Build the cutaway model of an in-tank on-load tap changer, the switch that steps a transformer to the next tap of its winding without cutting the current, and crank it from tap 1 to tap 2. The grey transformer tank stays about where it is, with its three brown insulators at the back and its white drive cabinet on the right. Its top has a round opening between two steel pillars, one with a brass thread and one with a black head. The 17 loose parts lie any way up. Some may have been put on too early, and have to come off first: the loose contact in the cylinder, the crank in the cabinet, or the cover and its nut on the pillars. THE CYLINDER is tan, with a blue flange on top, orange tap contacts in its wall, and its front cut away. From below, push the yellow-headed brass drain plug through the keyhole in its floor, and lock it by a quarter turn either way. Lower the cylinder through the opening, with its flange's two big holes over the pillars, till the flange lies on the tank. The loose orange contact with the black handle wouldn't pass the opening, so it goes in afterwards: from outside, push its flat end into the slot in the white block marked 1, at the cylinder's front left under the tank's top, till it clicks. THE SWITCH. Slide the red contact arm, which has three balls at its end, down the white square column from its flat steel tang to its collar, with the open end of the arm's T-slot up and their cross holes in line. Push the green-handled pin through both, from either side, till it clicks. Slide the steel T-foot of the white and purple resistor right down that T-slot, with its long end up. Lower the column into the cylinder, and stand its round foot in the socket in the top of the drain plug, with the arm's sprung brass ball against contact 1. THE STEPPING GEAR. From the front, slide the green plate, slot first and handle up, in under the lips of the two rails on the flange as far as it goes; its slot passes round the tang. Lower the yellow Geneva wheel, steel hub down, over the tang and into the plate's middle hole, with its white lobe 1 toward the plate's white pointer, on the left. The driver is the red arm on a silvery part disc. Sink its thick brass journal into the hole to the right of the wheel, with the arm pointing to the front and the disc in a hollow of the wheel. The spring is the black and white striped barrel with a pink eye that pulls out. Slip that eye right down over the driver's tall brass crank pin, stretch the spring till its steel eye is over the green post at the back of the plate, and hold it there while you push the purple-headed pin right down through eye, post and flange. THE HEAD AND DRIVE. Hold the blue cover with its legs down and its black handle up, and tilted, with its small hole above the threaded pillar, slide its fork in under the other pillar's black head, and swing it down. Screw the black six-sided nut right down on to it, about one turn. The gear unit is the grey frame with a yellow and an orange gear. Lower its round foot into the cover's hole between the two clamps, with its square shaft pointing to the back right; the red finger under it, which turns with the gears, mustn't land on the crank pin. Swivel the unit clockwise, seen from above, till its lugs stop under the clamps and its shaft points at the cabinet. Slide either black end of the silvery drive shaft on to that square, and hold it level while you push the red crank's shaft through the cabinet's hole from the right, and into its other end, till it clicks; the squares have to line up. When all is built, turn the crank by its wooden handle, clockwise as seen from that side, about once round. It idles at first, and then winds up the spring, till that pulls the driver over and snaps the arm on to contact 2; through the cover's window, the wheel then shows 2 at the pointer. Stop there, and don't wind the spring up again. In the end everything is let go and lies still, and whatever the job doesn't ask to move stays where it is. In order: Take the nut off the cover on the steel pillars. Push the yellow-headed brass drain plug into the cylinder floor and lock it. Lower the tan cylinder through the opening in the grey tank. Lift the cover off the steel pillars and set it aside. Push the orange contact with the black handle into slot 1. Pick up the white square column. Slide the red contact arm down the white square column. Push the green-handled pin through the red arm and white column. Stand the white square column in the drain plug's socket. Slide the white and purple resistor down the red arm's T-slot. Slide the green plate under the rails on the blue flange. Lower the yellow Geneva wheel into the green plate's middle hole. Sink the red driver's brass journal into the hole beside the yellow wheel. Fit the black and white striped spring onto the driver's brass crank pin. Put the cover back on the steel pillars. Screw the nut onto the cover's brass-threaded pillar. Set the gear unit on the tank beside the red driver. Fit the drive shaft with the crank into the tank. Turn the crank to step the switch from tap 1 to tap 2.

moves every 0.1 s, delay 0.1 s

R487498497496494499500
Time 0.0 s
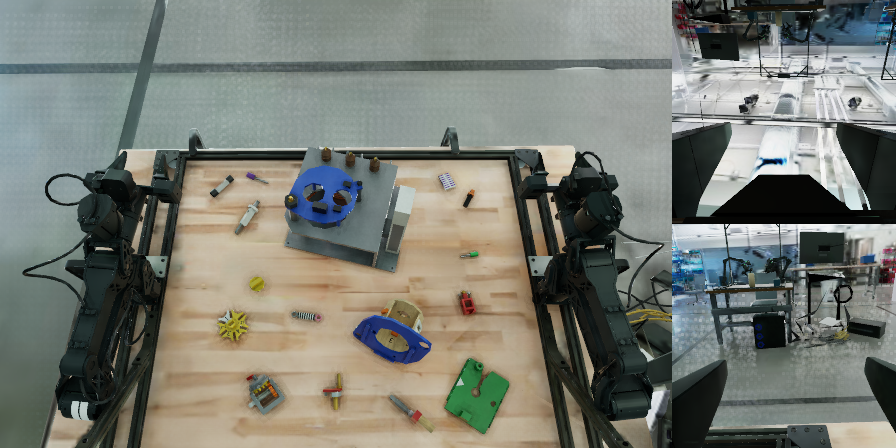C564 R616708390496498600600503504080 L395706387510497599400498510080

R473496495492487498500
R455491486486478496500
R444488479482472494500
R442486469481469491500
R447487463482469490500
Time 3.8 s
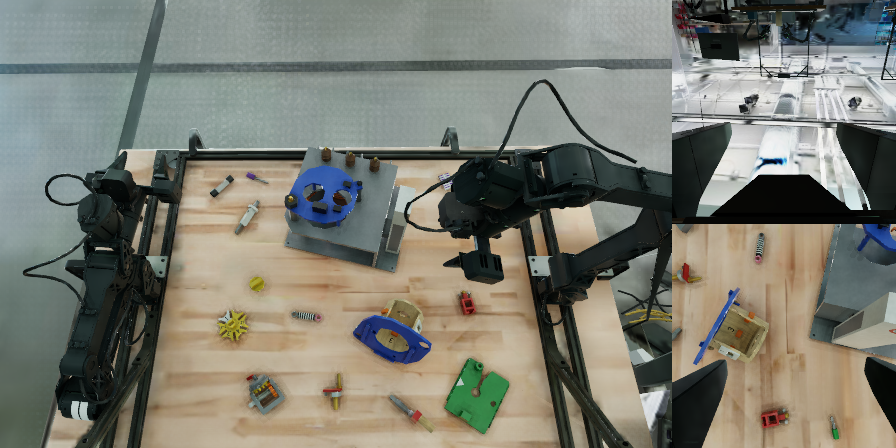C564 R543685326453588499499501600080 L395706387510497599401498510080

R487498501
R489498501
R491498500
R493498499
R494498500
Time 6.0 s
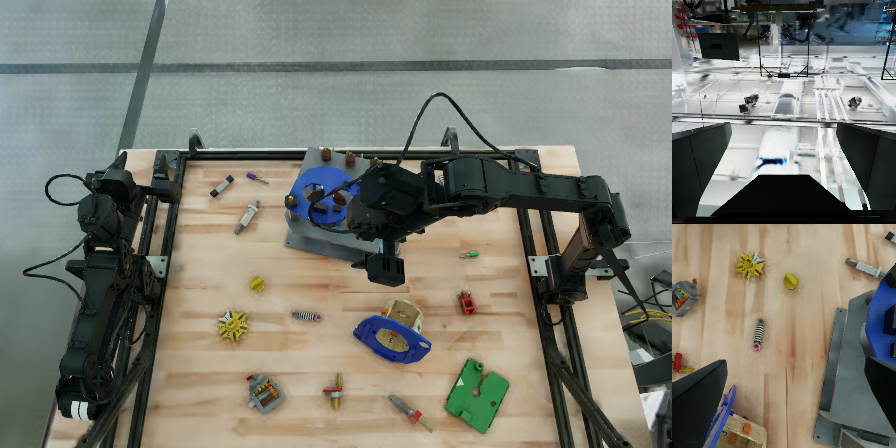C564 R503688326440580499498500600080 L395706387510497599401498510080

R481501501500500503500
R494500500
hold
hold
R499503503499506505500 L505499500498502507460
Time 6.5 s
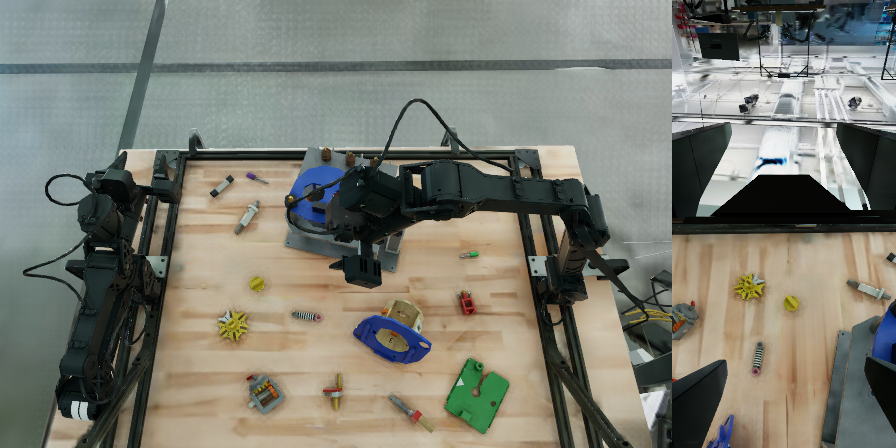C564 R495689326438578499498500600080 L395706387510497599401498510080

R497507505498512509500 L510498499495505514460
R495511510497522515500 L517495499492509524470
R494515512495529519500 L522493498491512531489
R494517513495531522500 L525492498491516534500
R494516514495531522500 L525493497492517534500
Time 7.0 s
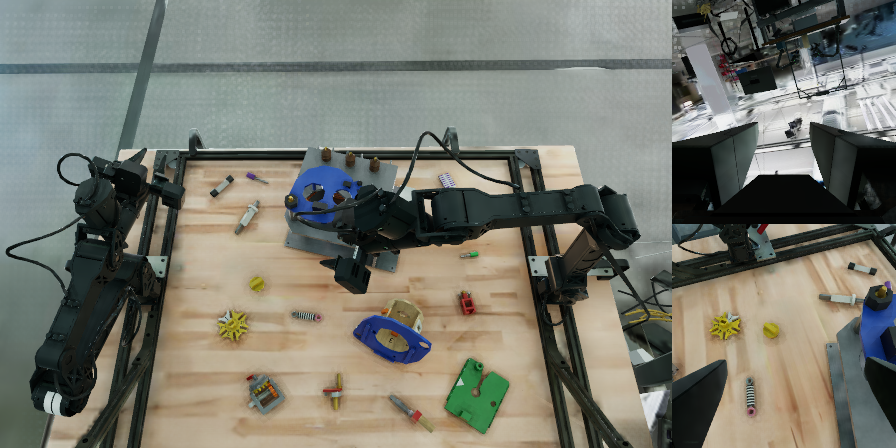C564 R493695330424563519530507595080 L403704386522514597410466526038

R495516513495531522500 L523493497494518533500
R495516513495531522500 L525493497495520533500
R495517513495531522500 L523494497497520533500
R495518514495531522500 L525494497497522531500
R497514511496525517500 L524495496498523530500
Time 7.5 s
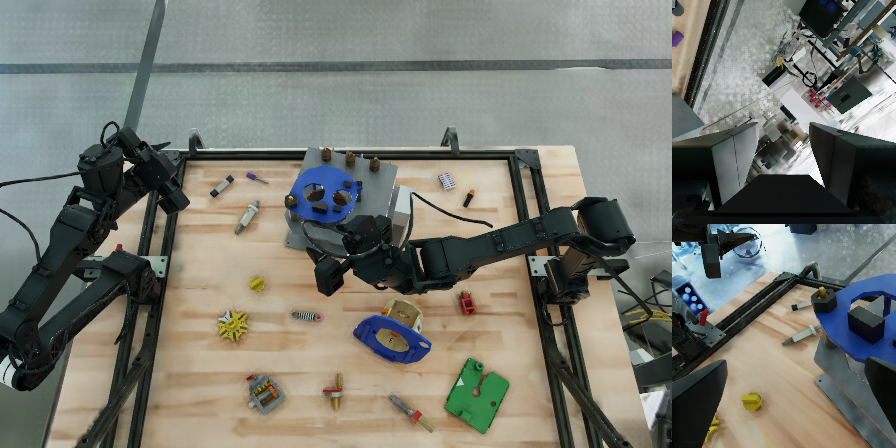C564 R490702337426535558567532567080 L415700385537540584455429554038

R498511509497519513500 L525494496499524530500
R499504505498509506500 L526495496500526529500
R499501501499503503500 L526494496501527528500
R500499500 L525496496502527526500
L527498495502528526500
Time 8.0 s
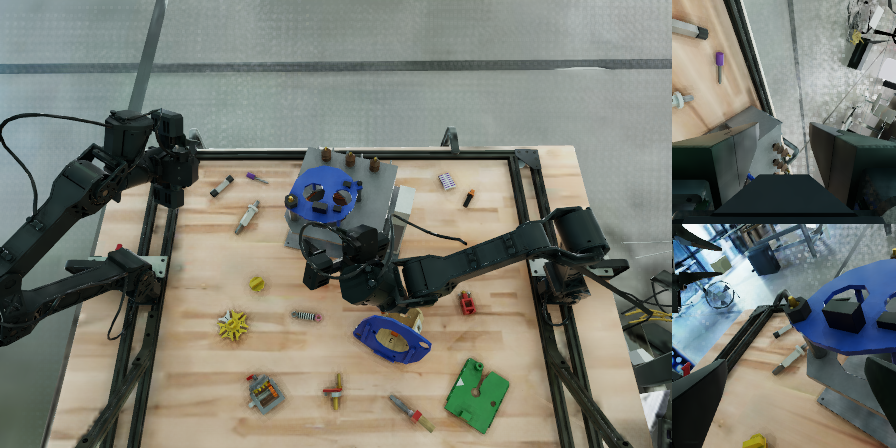C564 R489706340436527572574545550080 L428698383544563564521424561038

L527498494503529525500
L527498494503530524500
L528499493503531523500
L529500492503531522500
L529502491503532521500
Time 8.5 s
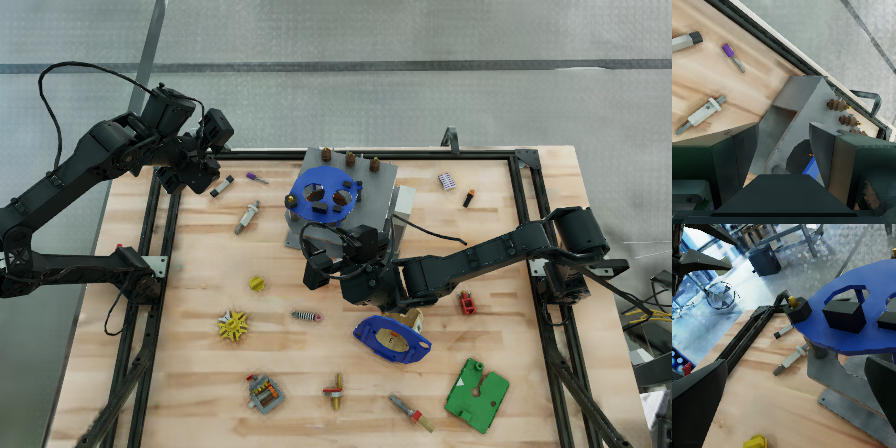C564 R489706340436527572574545550080 L441697380543579544575442532038

L528503491503532520500
L528504489503534519500
L529505488503534518500
L529507487503534518500
L528508485502534517500
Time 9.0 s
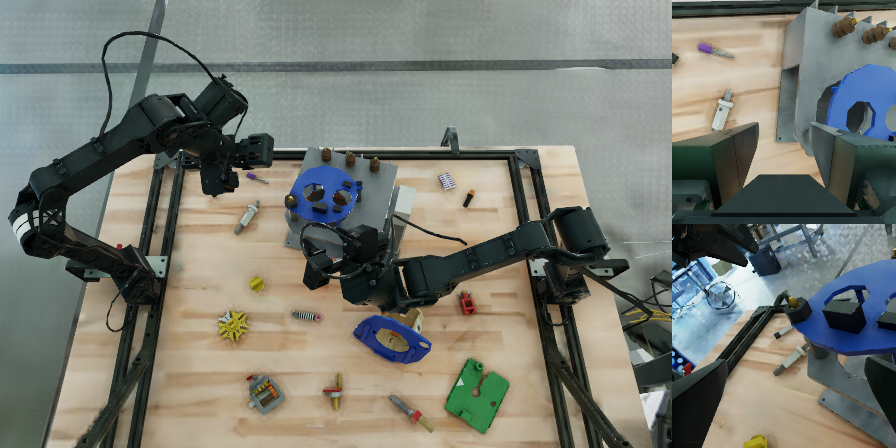C564 R489706340436527572574545550080 L456699375534591525593471479038

L527510483502535516500
L526510482501535515500
L525512481501536515500
L524513480500536515500
L519511482500529511500
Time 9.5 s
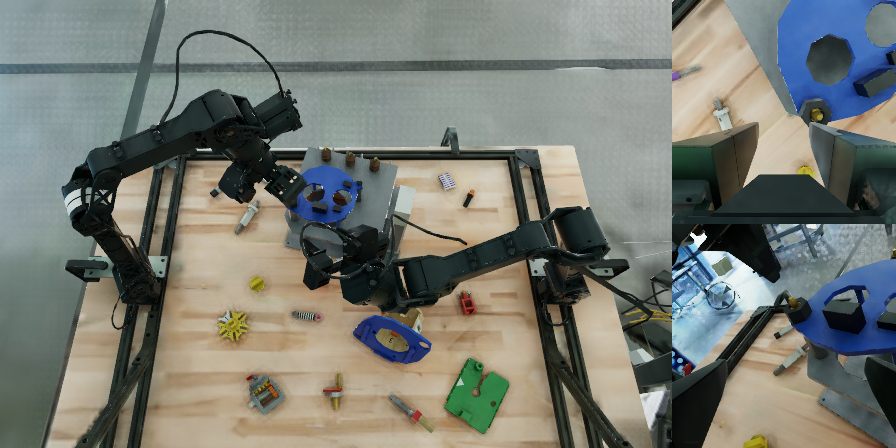C564 R489706340436527572574545550080 L469704366519598509568494427038

L513508486500521508500
L505505493500510504500
L501502498500504502500
hold
hold
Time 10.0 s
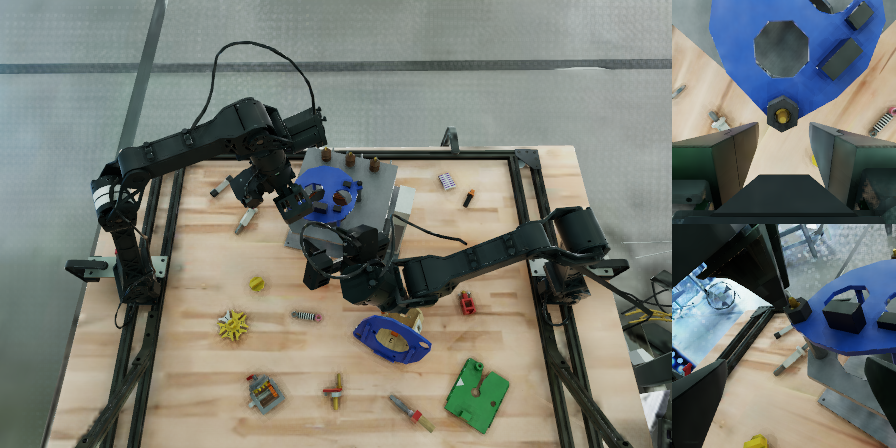C564 R489706340436527572574545550080 L474707361512599505548498412038

hold
hold
L501507501499499502500
L502512501498499504500
L502511501498499505500
L501508500498499504500
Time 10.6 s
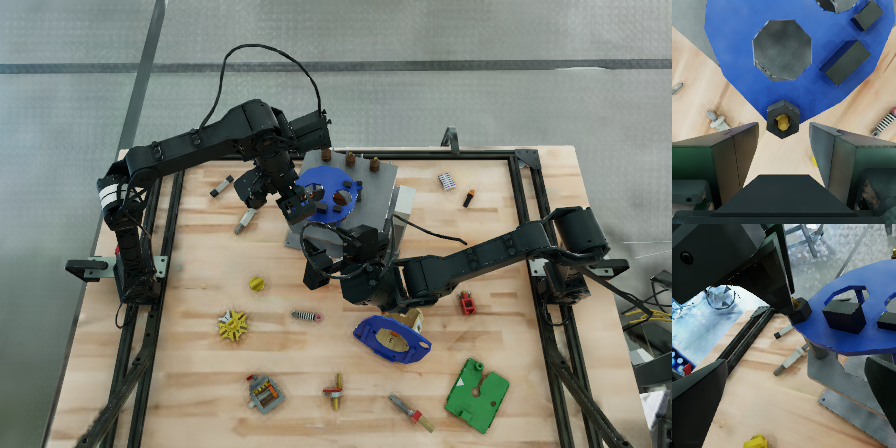C564 R489706340436527572574545550080 L474710361508600503548499412038

L500508500498500503500
L500508500
L500504500
L500504500499500502500
L499505499
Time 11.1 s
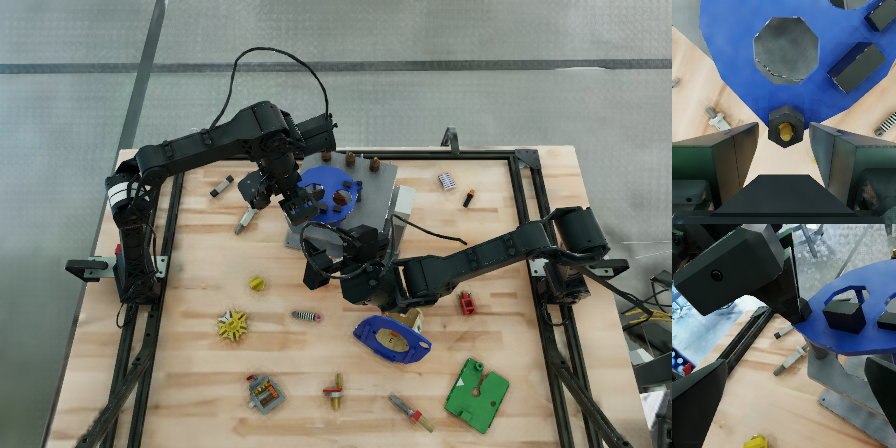C564 R489706340436527572574545550080 L474713362504600501549499413038

L499505499499500502500
L499505499
L500503500500500501500
L500503500499500502500
hold
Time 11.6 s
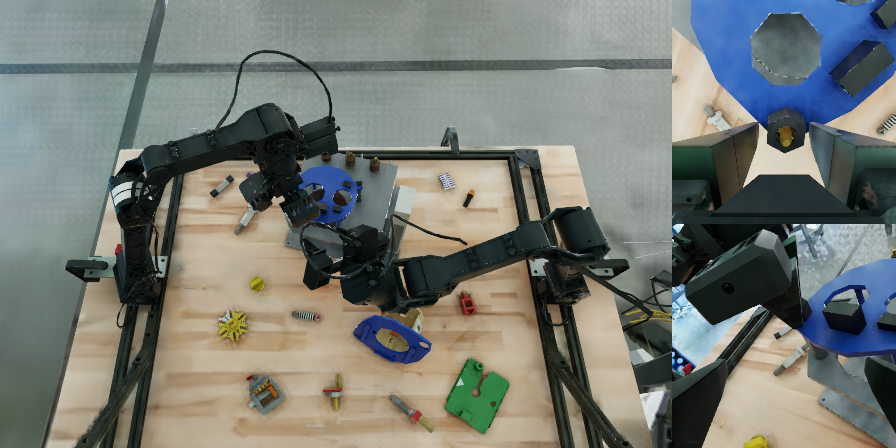C564 R489706340436527572574545550080 L474715362501600500549500413038

hold
L500501499500500500463
L500501499500500500463
L500502499500501500472
L500499501501500500475
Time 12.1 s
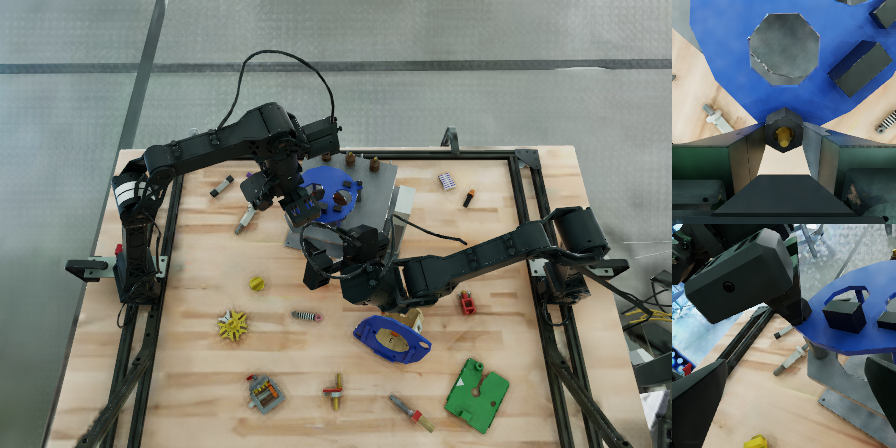C564 R489706340436527572574545550080 L474715361501600500549499413026

L499498501500500500475
L500499500500500500475
hold
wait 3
L499499500499488500490
L499499500499476500490
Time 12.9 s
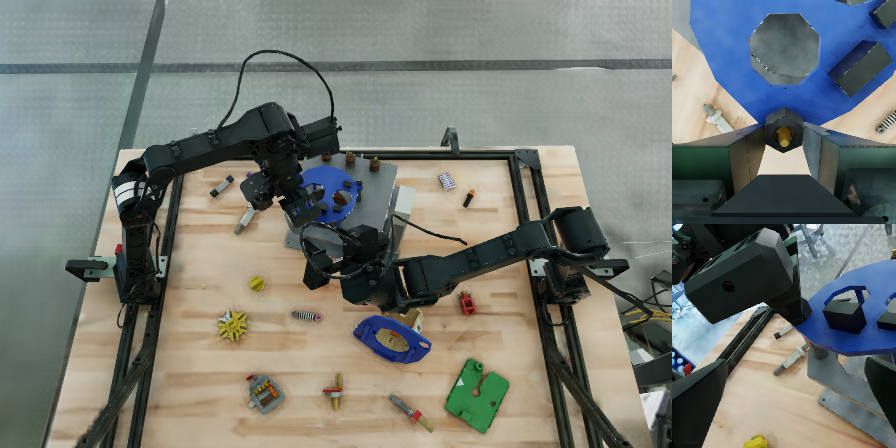C564 R489706340436527572574545550080 L474715361501600500550499414026

L500499500499458499490
L500499501499446500490
L499499500499440500490
L500499500499440499490
L499499500499440499490
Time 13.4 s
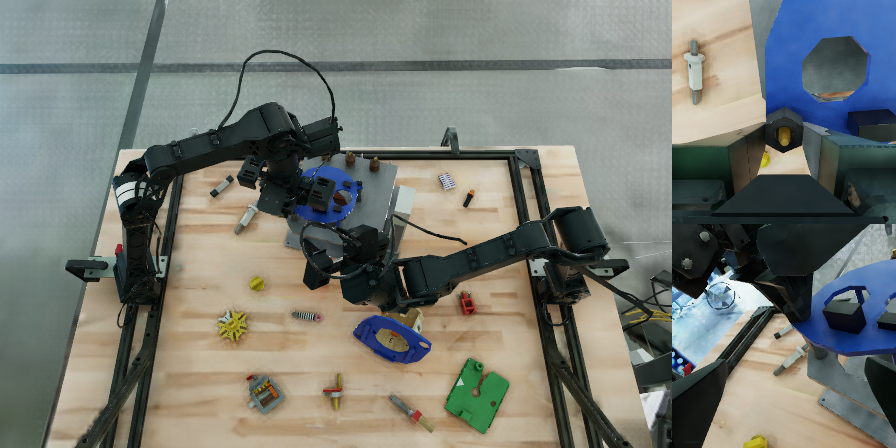C564 R489706340436527572574545550080 L474714361501600499597499477026

L499499501498440500490
L500499500498440500490
L500499500499441500490
L499499500499440500490
L499498500499440499490
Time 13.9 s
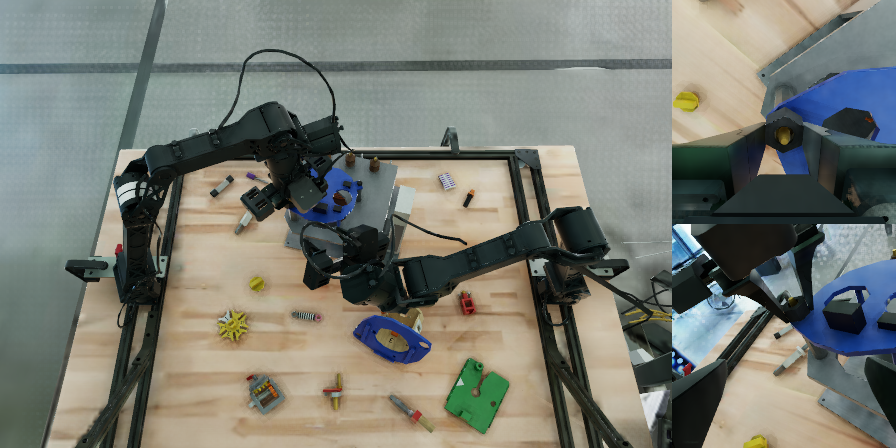C564 R489706340436527572574545550080 L474714361501600500568500573026

L500499500499440499490
L499499500498440500490
L499499499498441500490
L500499499499440500490
L500499499499440500490
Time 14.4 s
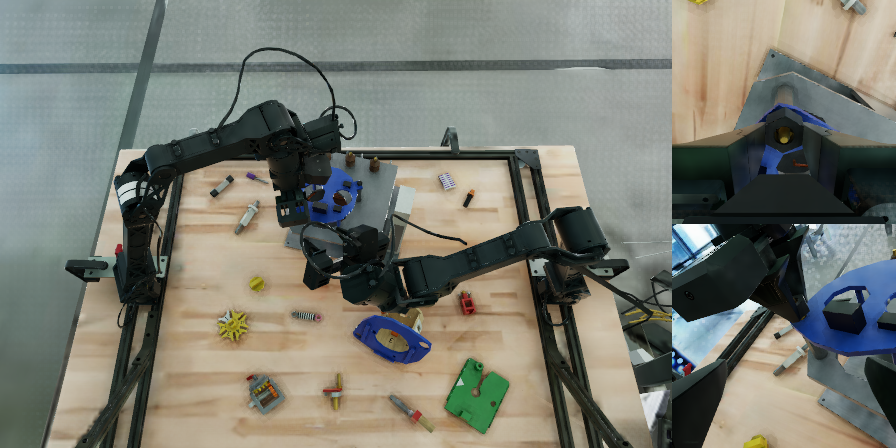C564 R489706340436527572574545550080 L474713362501600500471501596026

L500499499498440500490
L499500500498441500490
L500499500498441500490
L500500500499440498490
L500499500499440497490
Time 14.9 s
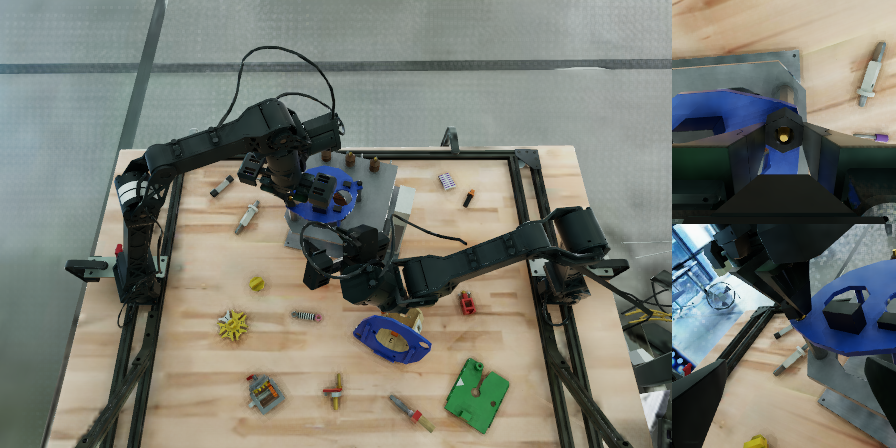C564 R489706340436527572574545550080 L474713362501600500403501522026

L500500500498440498490
L500499500497440499490
L500499500497440499490
L500499500498440499490
L500500500498441499490
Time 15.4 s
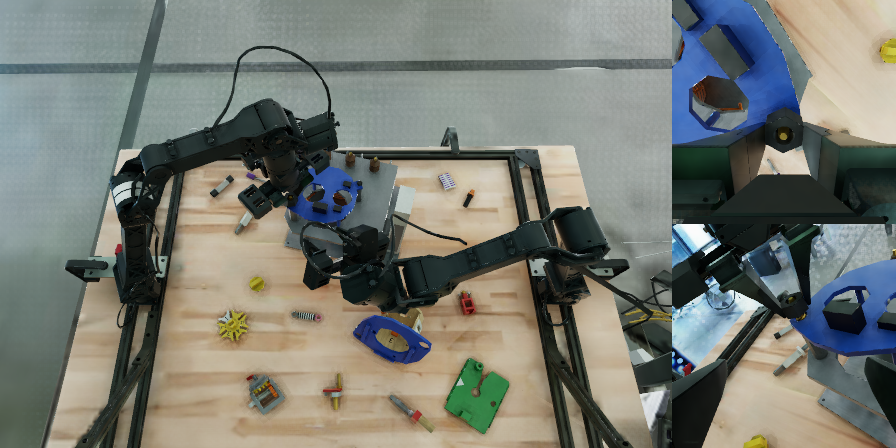C564 R489706340436527572574545550080 L474713361503600500432502427026

L500500500498441499490
L501500500497443499490
L500499501497446498490
L500500500498469499490
L500500500500490500490
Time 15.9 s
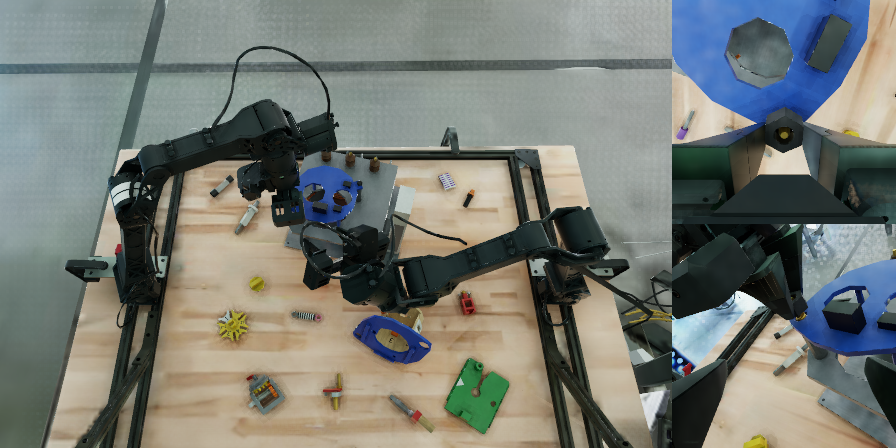C564 R489706340436527572574545550080 L474712361503600501521500402026

hold
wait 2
L501498500500500499490
L501496500
L501495500501500498490
L501496500
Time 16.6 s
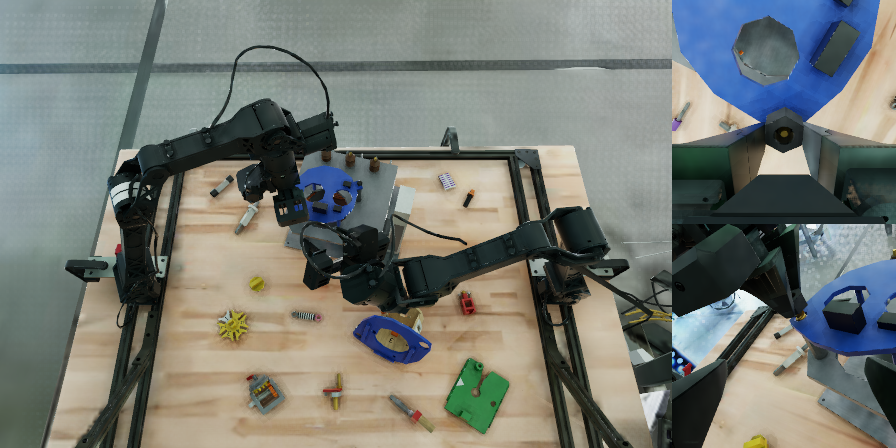C564 R489706340436527572574545550080 L474711361504600501525500403026

L501496500501500498490
L500496500501500498490
L500495500501500497490
L500496500
L501497500
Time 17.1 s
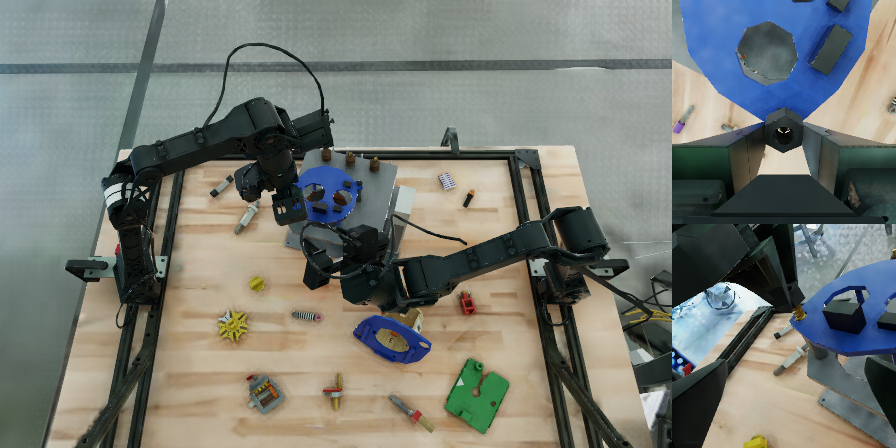C564 R489706340436527572574545550080 L474709361508600503525501403026

L500496500501500498490
L501495500501500497490
L500496499
L500496499501500498490
L500495500
